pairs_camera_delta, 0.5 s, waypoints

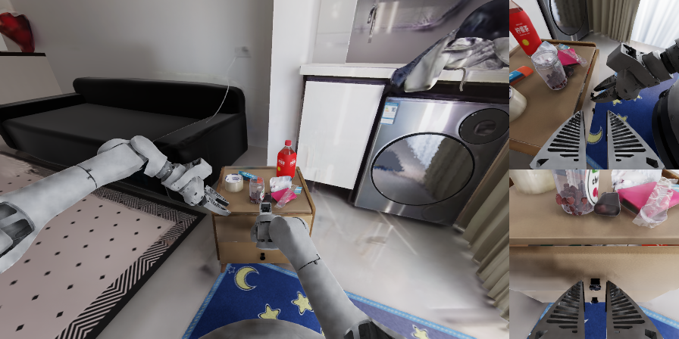R 36 262 852, 0 31 95, 100 0 0, 39. L -106 139 745, 64 55 53, 21 54 -82, 39. Base. Camera 879, 0 -87 -50

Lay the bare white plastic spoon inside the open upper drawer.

R: position x=+0 y=-17 z=-58 rotation rx=+0.1 ry=-0.1 rz=-0.1 grip=+1 | L: position x=+0 y=+0 z=+0 rotation rx=-0.1 ry=-0.1 rz=+0.0 grip=+1 | base forward=+0 left=+0 turn_left=+0.0
